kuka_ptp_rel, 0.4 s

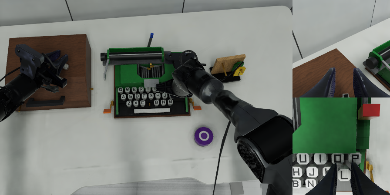R joints 29 115 -77 -9 46 34, 385 -139 65, 21 0 -98, -3 -100 0, 15. L joints 3 107 -54 60 -40 -37, 469 193 163, 75 -55 -37, -59 -81 0, 20. Camera 23 -17 946, 37 -2 -93, -7 -100 0

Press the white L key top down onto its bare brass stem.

R: PTP_REL {A1 0.04, A2 -0.12, A3 0.21, A4 0.00, A5 -0.33, A6 -0.23}
R: GRIP(29.6)
L: GRIP(20.7)
